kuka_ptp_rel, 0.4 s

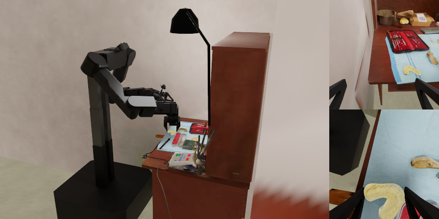R joints -54 14 71 -61 -36 64 55, 438 -13 25, -8 23 -97, 94 35 0, 59. L joints -22 -6 3 123 5 1 -31, 333 241 124, 93 3 -35, 2 -100 -2, 100. Camera 1010 -1656 804, -33 88 -34, 93 35 0

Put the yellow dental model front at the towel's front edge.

R: PTP_REL {A1 0.13, A2 -0.16, A3 0.09, A4 0.51, A5 0.96, A6 0.19, A7 -0.60}
R: GRIP(23.7)
L: GRIP(99.3)
